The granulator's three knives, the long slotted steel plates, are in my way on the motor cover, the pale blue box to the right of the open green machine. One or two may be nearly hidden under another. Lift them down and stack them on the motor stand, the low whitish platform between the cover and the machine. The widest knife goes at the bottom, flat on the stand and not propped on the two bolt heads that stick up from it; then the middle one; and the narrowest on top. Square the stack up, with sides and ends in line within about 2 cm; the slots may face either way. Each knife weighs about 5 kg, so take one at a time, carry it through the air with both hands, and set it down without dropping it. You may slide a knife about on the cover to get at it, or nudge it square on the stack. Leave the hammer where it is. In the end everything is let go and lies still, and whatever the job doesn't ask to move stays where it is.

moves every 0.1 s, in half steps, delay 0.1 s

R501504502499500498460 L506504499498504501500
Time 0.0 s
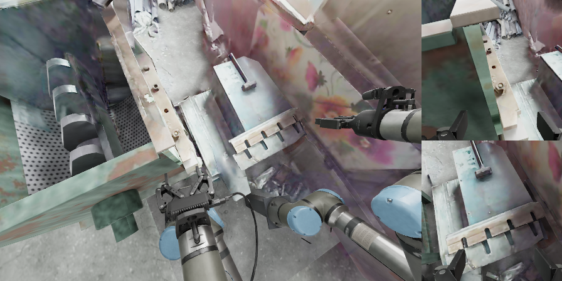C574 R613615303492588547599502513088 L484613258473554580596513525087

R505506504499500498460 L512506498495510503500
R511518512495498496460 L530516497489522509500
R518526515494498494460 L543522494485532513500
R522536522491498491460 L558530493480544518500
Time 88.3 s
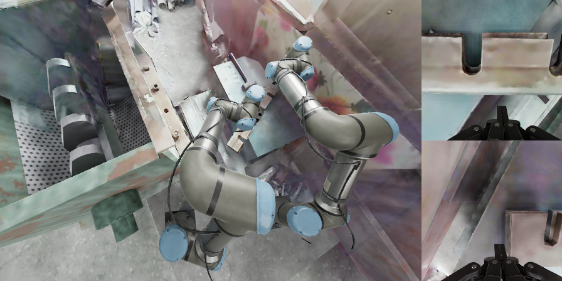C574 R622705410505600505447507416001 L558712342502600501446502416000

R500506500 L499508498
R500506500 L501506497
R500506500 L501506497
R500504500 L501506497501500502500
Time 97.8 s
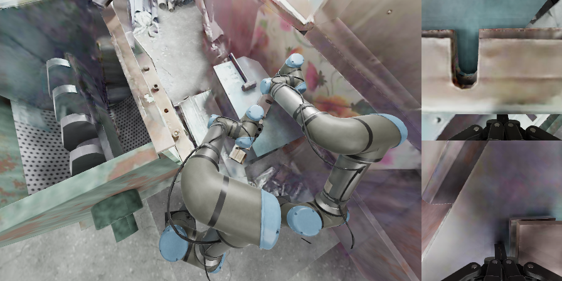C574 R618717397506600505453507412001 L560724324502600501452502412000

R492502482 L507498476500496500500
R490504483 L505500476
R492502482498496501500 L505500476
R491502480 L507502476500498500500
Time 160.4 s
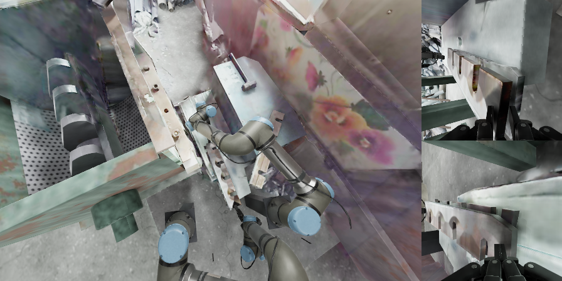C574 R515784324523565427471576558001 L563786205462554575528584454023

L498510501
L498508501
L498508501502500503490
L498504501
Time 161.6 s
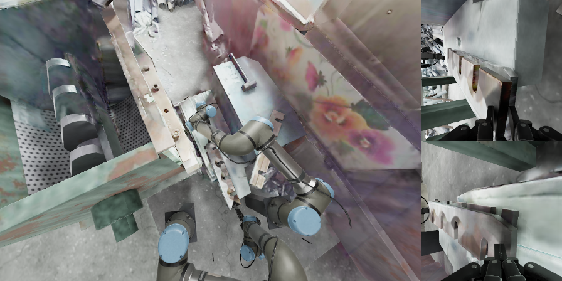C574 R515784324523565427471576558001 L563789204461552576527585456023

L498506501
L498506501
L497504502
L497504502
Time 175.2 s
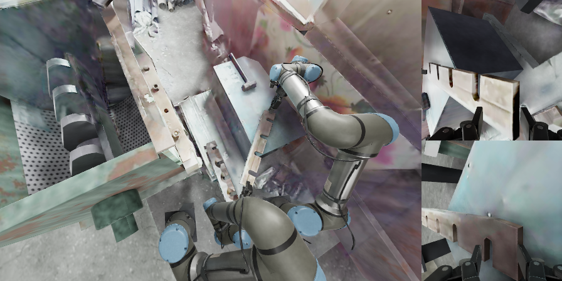C574 R612711359474576441531565570050 L568724244530562572479578442051

R499504503495500491500 L500522500509498495500
R499504503493500492500 L500522500509498495500
R498504501493500492500 L499522498508500498500
R498502501495500496500 L503516505
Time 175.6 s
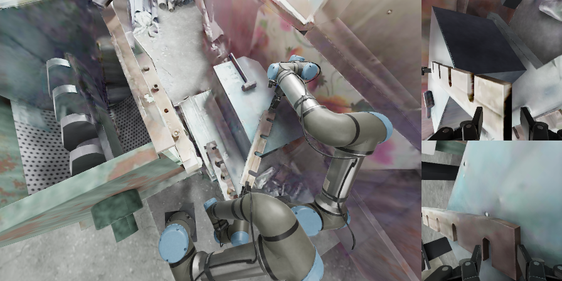C574 R612712359477575438534566567050 L568728244531557576481582446051

L504508511
L507500517
L506500515
L507498517
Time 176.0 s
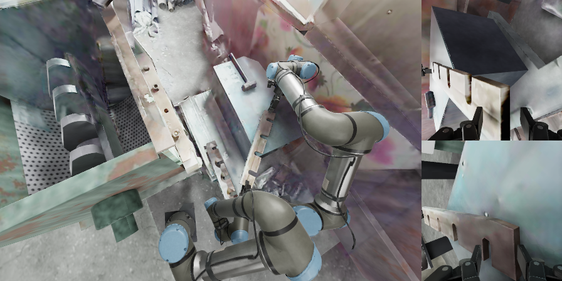C574 R612712360479575437535566566050 L569729246531556577481583447051

L507500517
L507500517
L507500517
L504498511
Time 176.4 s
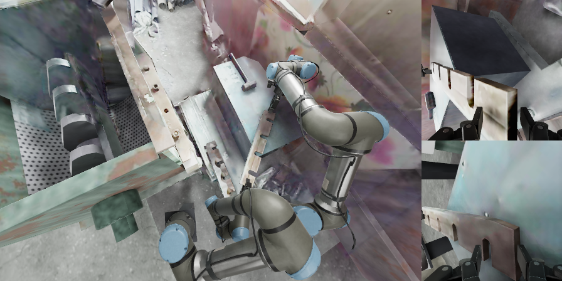C574 R612712360478575437535566566050 L570729249531556577481583447051

L501498506
hold
hold
L500500500500500500460
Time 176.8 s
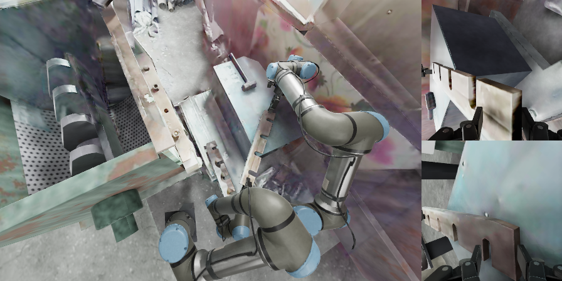C574 R612712360478574437535566566050 L570729250531556577481583447051

L500500500500500500460
L500500500500500500460
L500500500500500500460
L500500500500500500460
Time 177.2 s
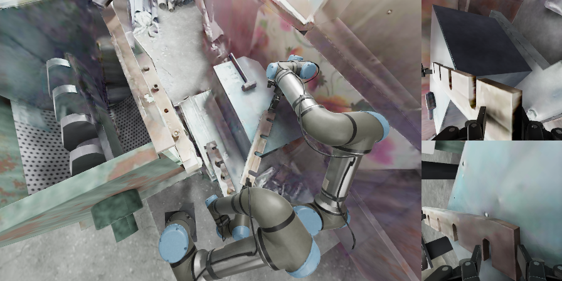C574 R612712360478574437535566566050 L570729250532556577481583447042

L500500500500500500460
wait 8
L499502498501500497490
L498506497
L498510497503500494490
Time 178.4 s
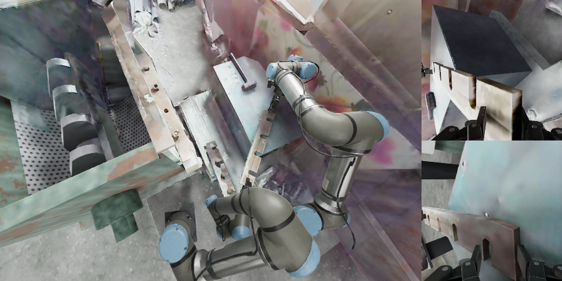C574 R612712360478574437535566566050 L570729250532555577482583448042

L499514498503500494490
L500518500502500492490
L502518499502500492490
L503518501501500490490
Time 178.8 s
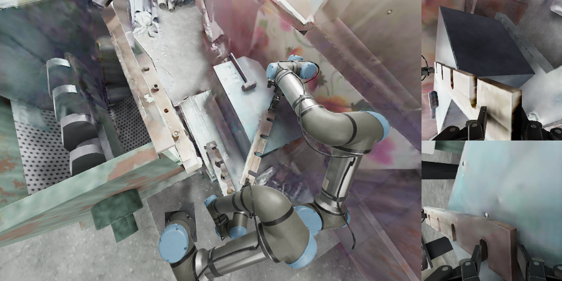C574 R612712360478574437535566566050 L570730250535552578486585450041

L503518501504502491490
L502518499502502492490
L502518499503502494490
L502516499502500495490
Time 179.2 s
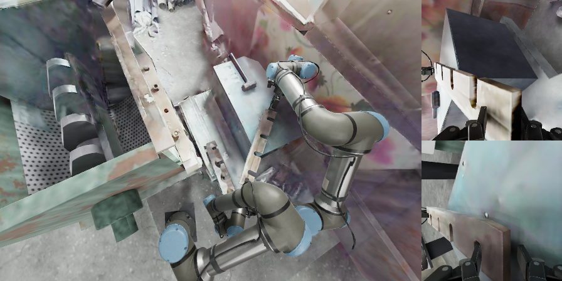C574 R612712360478574437535566566050 L571732250538547579492587452041

L502514499502500495490
L500512500
L500508500
L500506500
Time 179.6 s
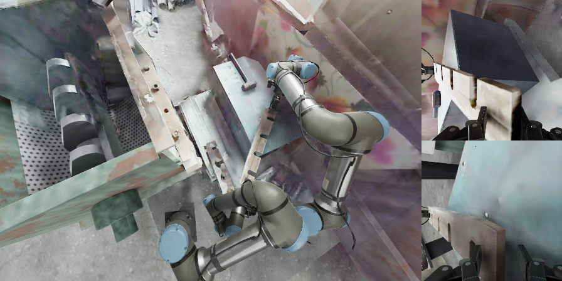C574 R612712360478574437535566566050 L571734250540545580495588453041

L500506500
L500506500
L500506500
L500506500
L500506500
R497502495 L500506500
R494504490 L500506500
R492504486 L500506500
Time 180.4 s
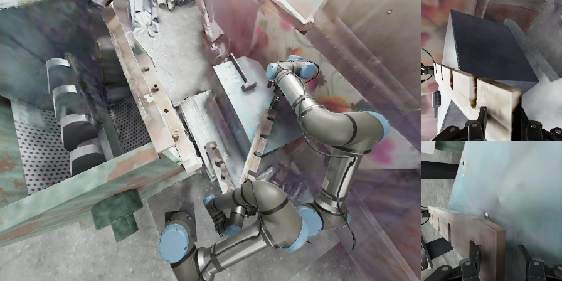C574 R612713359478574437535566566050 L571734250540545580495588453041

R490502487 L500506500
R492502486 L500506500
R492502486 L500506500
R493502488 L500506500
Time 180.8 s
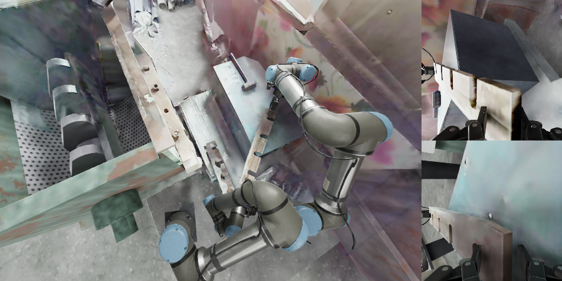C574 R610713356478574437535566566050 L571734250540545580495588453041

R492500491 L500506500
R494500494 L500506500
R496500493 L500506500
R498502497 L500506500
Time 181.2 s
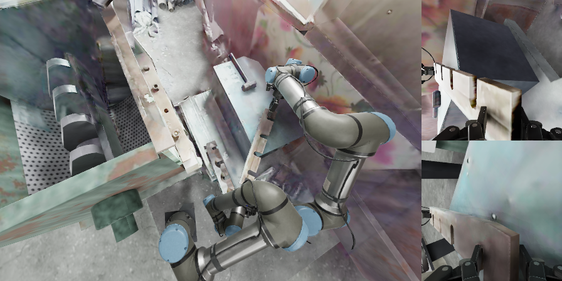C574 R610713354478574437535566566050 L571734250540545580495588453041

L500506500
L500506500
L500506500
L500506500
L500506500
L500506500
L500506500
R498500501500502500460 L500506500
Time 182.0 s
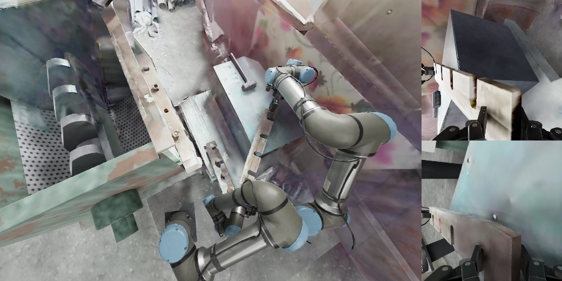C574 R610714354478574437535566566050 L571734250540545580495588453041

R498500501500502500460 L500506500
R500500500500500500460 L500506500
R502500499500500500460 L500506500
R502500499500500500460 L500506500
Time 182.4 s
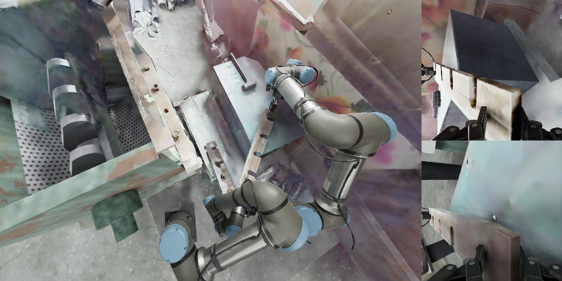C574 R609714354478575437535566566043 L571734250540545580495588453041

R502500499500500500460 L500506500
L500506500
L500506500
L500506500
L500506500
L500506500
L500506500
L500506500
L500506500
L500506500
L500506500
L500506500
L500506500
R500498500 L500502500
R500496500
R500494500 L500496500
R500492500 L500492500
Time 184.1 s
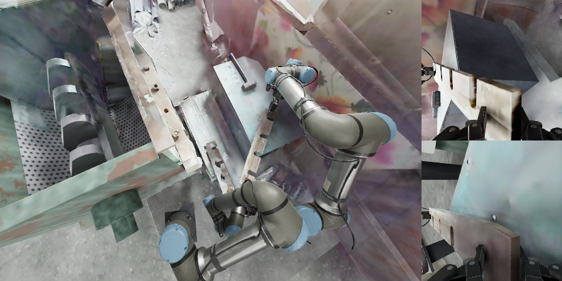C574 R609714354478575437535566566043 L571734250540545580495588453041

R500488500499500503490 L502486499
R498486501 L503480501
R498484501498500505490 L503474501500500500490
R499486503 L500470500498500501490
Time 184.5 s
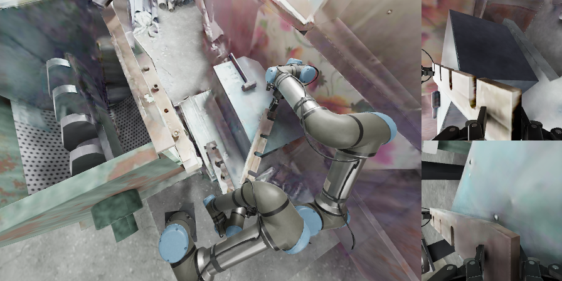C574 R609712354477574437535567566042 L571732250540546579494588452042

R499484503496500505490 L500464500499498503490
R501486502496500505490 L500464500497498504490
R500488500 L500474500
R500490500 L500476500
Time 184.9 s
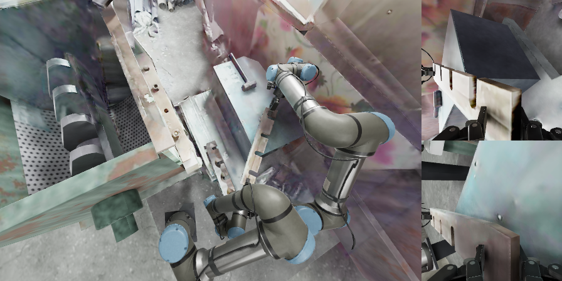C574 R609710354476572435533569565042 L571727250538548579492587451041

R500490500499498503490 L501476502498500501490
R500488500497498504490 L500472500
R500490500 L501474502499500503490
R500492500497500504490 L500478500
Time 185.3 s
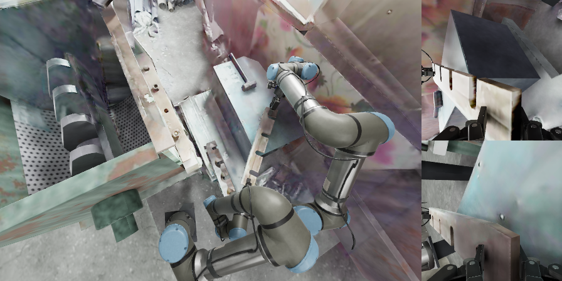C574 R609709355475571434531570564042 L571724249537550578490586450041

R500492500 L501476502499498503490
R500492500497500504490 L501478502
R502492499 L501480502
R500500500500500500490 L500500500500500500490
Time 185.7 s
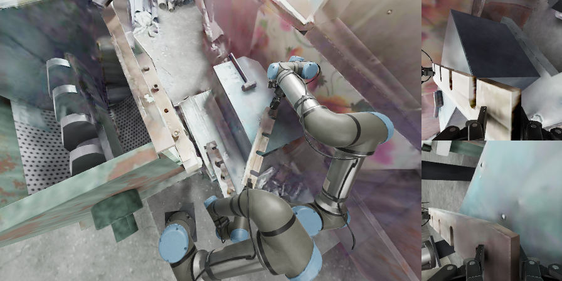C574 R609709355474570434530571564043 L571722249536552578489585449041

R500500500 L500500500
R501506502 L499504498
R499510503 L500504500
R501518502 L501514502
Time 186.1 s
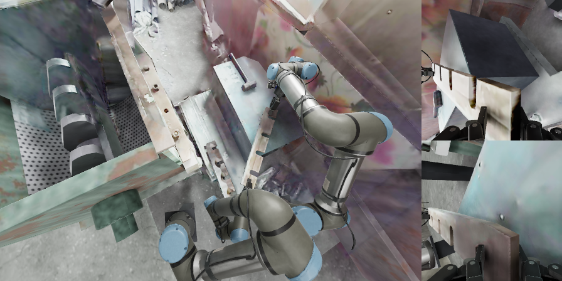C574 R609710355474570434530571564042 L570722249536552577488585448041

R500526500 L501524502
R502526499 L501524502
R501516497 L501524502
R501516497 L501524502
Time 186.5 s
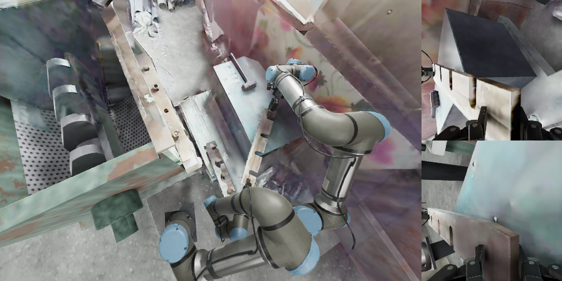C574 R609714355474571434530571564042 L570726249536552577488585448041

R501518497 L501514502
R502514499 L502504499
R502510499 L503506501
R504500500 L501516502
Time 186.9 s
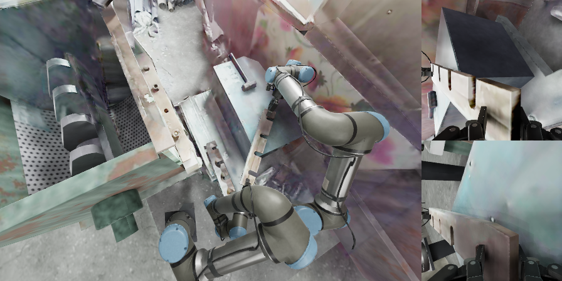C574 R609715355474571434530571564041 L571729249536552577488585448041

R505490497 L501524502
R506484499 L501514502
R506484499 L501504502
R504490500
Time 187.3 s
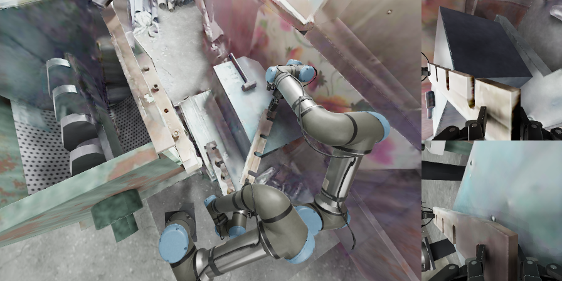C574 R609714355474570434530571564039 L571733249536552578488585448042

R502494499
R502494499
R500494500
R500496500
hold
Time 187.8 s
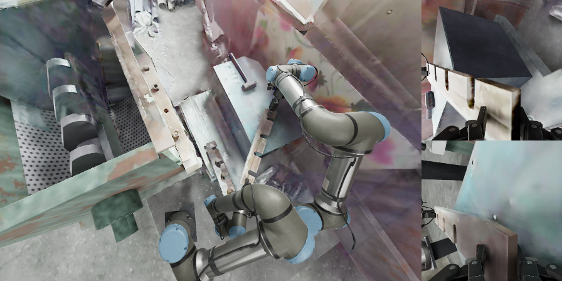C574 R610714355474570434530571564039 L571733249536552578488585448042

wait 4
R500496500 L500496500
R500494500 L500492500
R500490500 L500486500
R500490500 L502482499
R498488501 L502480499498500501490
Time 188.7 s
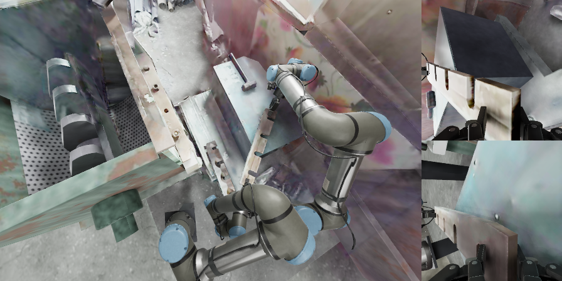C574 R610712355474570434530571564039 L571731249536552578488585448042

R498488501 L502480499
R498488501498500501490 L501480497
R496488500 L501482497
R490488499497498502490 L500482496497498499490
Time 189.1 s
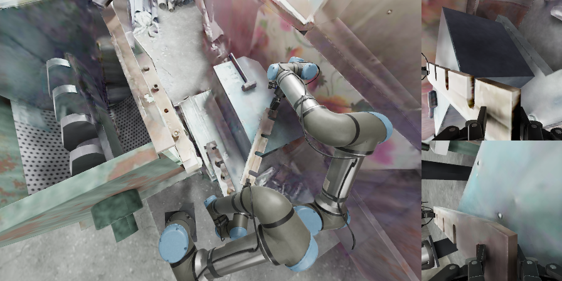C574 R610710355474570434530571564039 L570728249535553577488585448042

R486494496 L498484492
R477494497498496501490 L496486489498496501490
R474500494498496501490 L493490488498496501490
R468500493498494501490 L494490485498494501490
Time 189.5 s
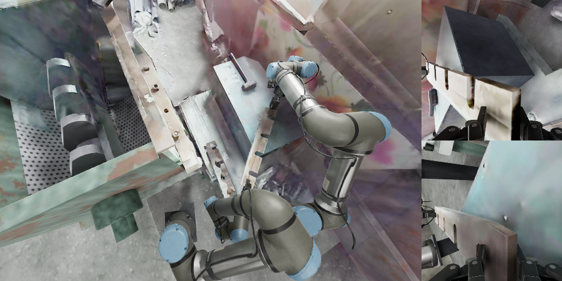C574 R607708355474569432528572563038 L570726248534554577489584447042

R467500491498494501490 L494492485498494501490
R476502493 L496496489
R476502493498496501490 L494496490500496500490
R473502492498494501490 L493496488500496500490
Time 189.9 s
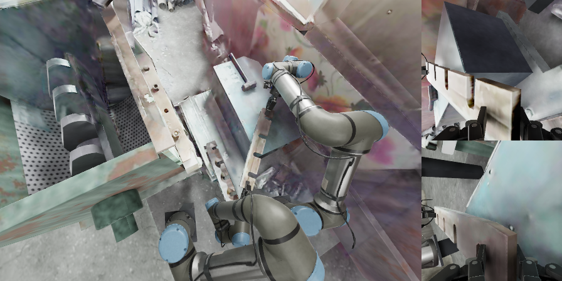C574 R603708354476569431526573564038 L569725245531554578490583446042

R473502492 L496496489
R476502493 L496496489498496501490
R475502491498496501490 L496496489498496501490
R473502492 L496496489
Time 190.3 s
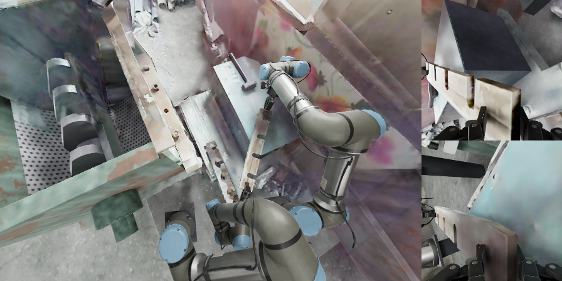C574 R599708353478568430524573564038 L567724243529555578491583445042

R473502492498494501490 L494496490500496500490
R475504491 L496496489500496500490
R473504492498494501490 L493496488500494500490
R477504492 L496496489
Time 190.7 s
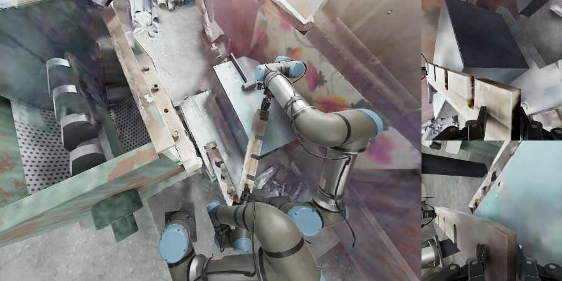C574 R594708352480568429522573564038 L566724241526555579493583444042

R476502493498496501490 L495496491500496500490
R477504492498496501490 L495496491498496501490
R479502496 L496496493
R481504495498496501490 L496496493
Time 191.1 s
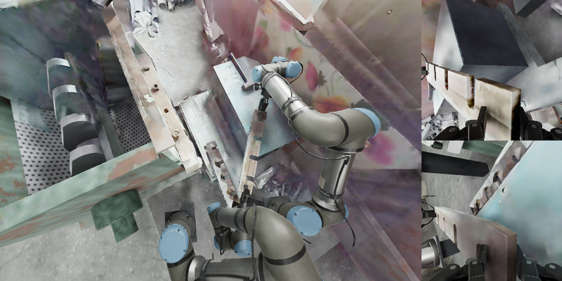C574 R591708351481568429520574565038 L565723240524556579494583444041

R483504494 L496498493500498500490
R483504494 L498498492
R485504494499498498490 L499498494500496500490
R488504495 L500496496
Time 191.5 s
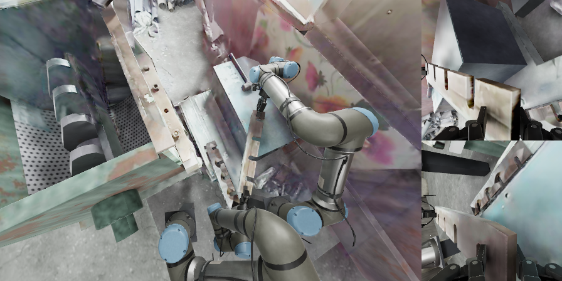C574 R588708350482567428518574565038 L565723239523556580494582444041

R488504495500498500490 L498496497
R491504496 L498496497
R488504495498498501490 L498496497500498500490
R488502495 L499496498
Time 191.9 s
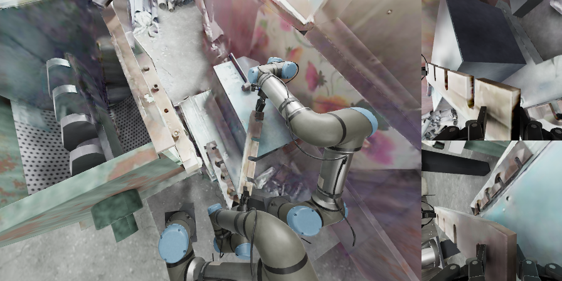C574 R587709349483567428518574565038 L564723238522556580495582443041

R489502497 L499498498
R491504496498498501490 L499498498
R491504496
R493504495 L499498498500498500490
